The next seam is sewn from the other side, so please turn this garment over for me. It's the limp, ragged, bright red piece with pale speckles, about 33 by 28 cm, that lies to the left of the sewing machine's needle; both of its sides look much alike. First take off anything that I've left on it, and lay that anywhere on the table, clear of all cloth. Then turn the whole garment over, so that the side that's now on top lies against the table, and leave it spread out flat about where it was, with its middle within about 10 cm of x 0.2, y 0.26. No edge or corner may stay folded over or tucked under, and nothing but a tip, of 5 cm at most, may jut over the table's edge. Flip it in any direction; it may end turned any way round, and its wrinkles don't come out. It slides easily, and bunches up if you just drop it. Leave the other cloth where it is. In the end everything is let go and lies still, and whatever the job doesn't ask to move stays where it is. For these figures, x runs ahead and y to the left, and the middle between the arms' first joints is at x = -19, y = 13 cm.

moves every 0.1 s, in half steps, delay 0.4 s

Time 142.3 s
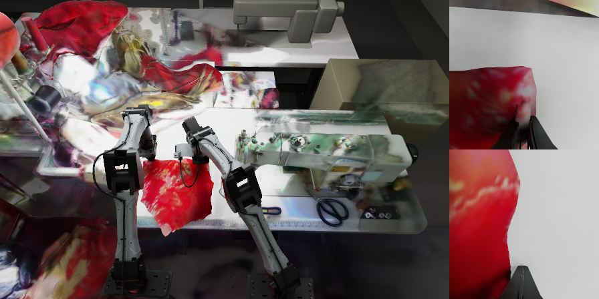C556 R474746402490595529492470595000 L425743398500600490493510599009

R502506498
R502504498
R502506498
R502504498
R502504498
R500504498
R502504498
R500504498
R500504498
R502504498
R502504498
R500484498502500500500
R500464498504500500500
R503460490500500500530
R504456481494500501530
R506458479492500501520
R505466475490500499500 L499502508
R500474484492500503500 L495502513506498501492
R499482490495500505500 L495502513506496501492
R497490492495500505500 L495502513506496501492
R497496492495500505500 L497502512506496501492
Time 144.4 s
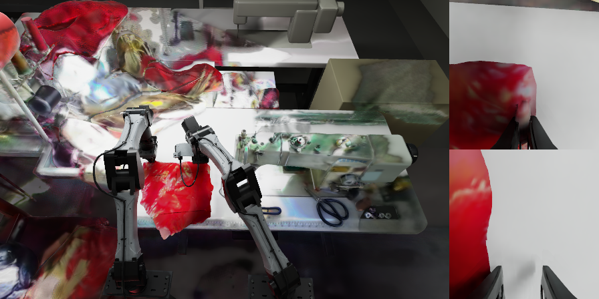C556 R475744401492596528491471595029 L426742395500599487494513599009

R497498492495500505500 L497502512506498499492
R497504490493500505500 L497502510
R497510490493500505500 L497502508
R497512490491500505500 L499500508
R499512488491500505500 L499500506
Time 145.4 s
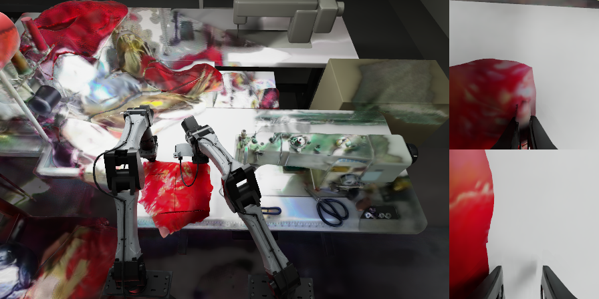C556 R475745401492596528491471595029 L426743397500599489494511599009

R500510486490500503500
R500510486491500505500
R500510486490500503500
R500510486490500503500
R501492490495500505500
R499472494500500504500
R501456494502502504500 L502498504500504502492
R503440494504504504500 L507500507500510502492
R503440494504502504500 L506502503498510500492
R508438481498510504500 L510508501496516500492
R511434471493518505500 L516516496492520501492
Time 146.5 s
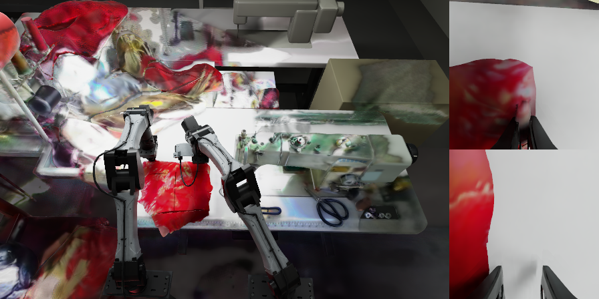C556 R475745402492596528491471595029 L426743397500599489494511599009

R514432462491522505500 L517522494490524501492
R515430458489522505500 L517528490488524501492
R513430458488520503500 L514540484484524502492
R510430465493516505500 L512546480482520502492
R508428467493514505500 L510548479482518502492
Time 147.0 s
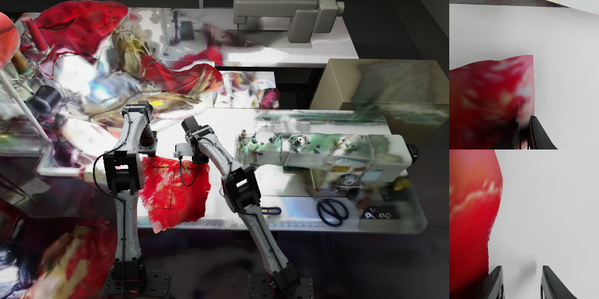C556 R476745401494596527496472596029 L426738401500600496498504600009

R506426467493514507500 L510548479482518502492
R506426463493514505500 L510546481482520502492
R506424463493514507500 L510546483482520502492
R504424469495510507500 L508546481482516502492
R501426474497508506500 L506546479482514502492
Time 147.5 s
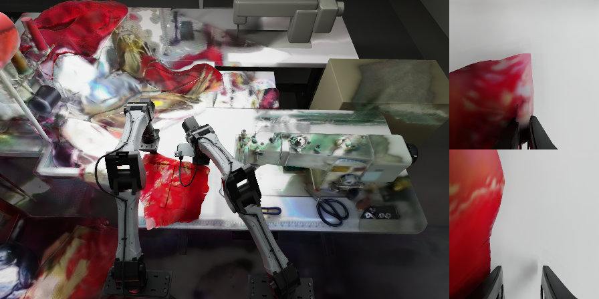C556 R478744398496597523505478597029 L428737402500600497505503600009

R497430478497504506500 L505546475482512502492
R496432480499504508500 L505546477482510502492
R496434482499502508500 L505548475482510502492
R493438489501502510500 L505542477482508502492
R493438495505502509500 L502528480486508502492
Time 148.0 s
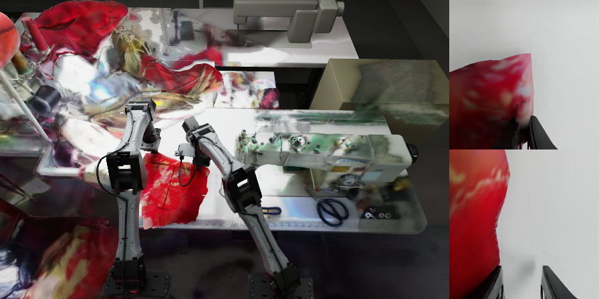C556 R479743395499598519510481598029 L429737403500600497510503599009

R492444503509502509500 L500512482490506503492
R493460513511502507500 L502500484492506503492
R496482515508502503500 L500496486494506501492
R500504514 L500496486494504501492
R502510514 L500496486494504501492
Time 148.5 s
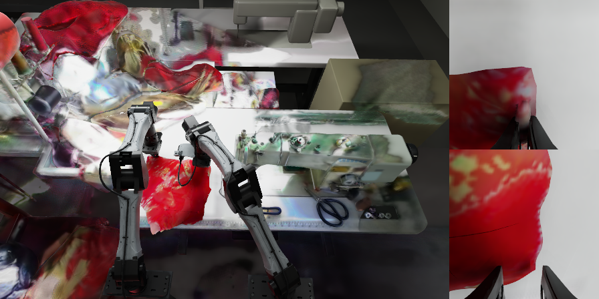C556 R479736391496599516511484598029 L428743402499600493511507599009

R502510514 L501496488
R501510512 L501498490
R503510510 L499498494
R505514507
R506518503
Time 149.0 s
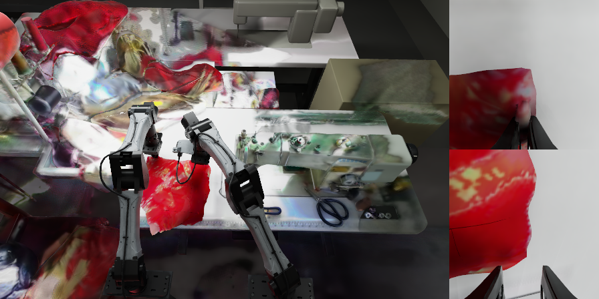C556 R478733392494598518511482598029 L429743401499600491513509599009

R506516501
R504508502
hold
R502496500
hold
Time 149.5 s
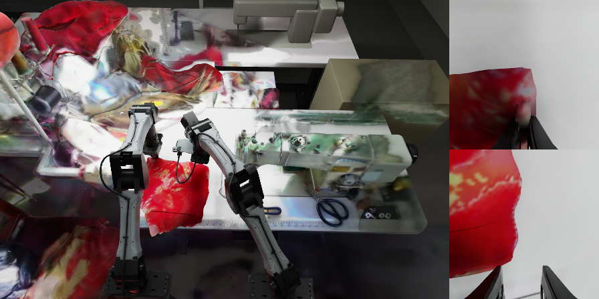C556 R478735393495598519511482598029 L429743400499599490513510599009

hold
L500496502
L500496504
L500496504
L500496504
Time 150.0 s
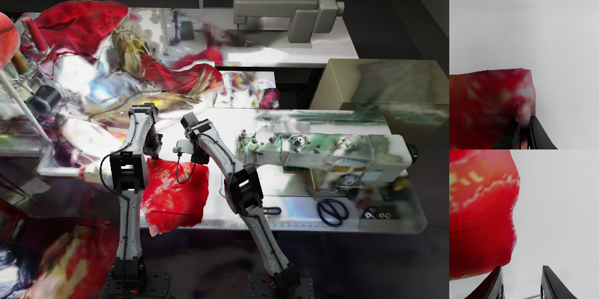C556 R478735393495598519511481598029 L429743400499599489513511599009

R500496500 L500496504
R500494500 L500496504
R500492502 L500496504
R498492502 L500496504
R498490502 L500496504
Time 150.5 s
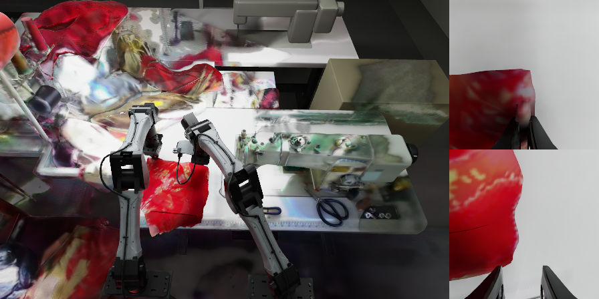C556 R478736392496598518511482598029 L429743400499599489513511599009

R498490502 L500498502
R498490502
R496492502
R496492502
R496500502
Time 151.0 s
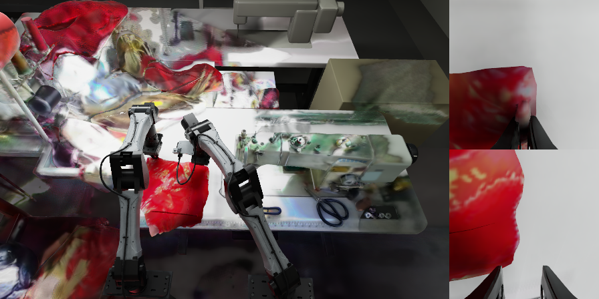C556 R478736392496598518511482598029 L429742400499599490513510599009

R495506505500498502500
R494516503498498502500
R492522503496496502500
R492524501
R494526499496496502500
R495540495492498501500
R497552492490498499500
R497548490490498499500
R497554490490498499500
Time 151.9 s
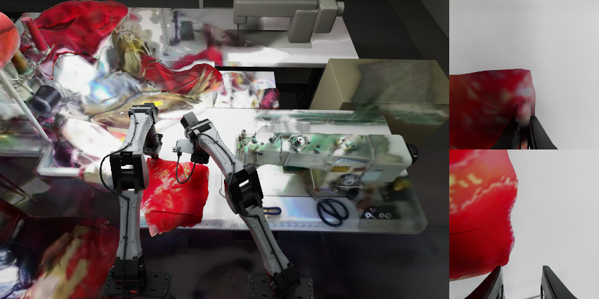C556 R477734394494598521511480597029 L429743400499599490513510599009

R499562490488498499500
R499566488488498497500
R501568488488498497500
R501572488486498498500
R502574486486498498500
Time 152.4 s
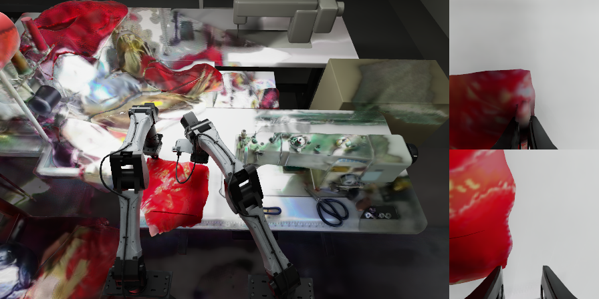C556 R477735394493598521511480597029 L429743400499599490513510599009

R503566488488498497500
R503558488488498497500
R503550490490498497500
R503550490490498497500
R503550490490498497500
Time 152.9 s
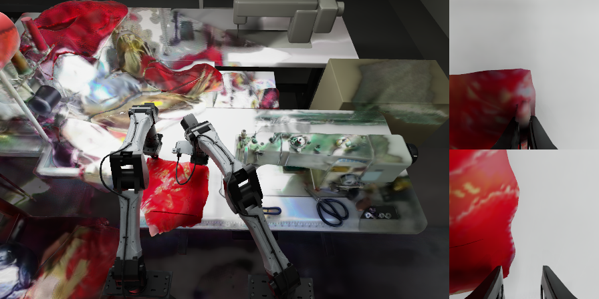C556 R476739394493598519511482598029 L429743400499599490513510599009

R503550490490498497500
R505546489490498497500
R505532489492498499500
R503514494
R503510494
R503510494
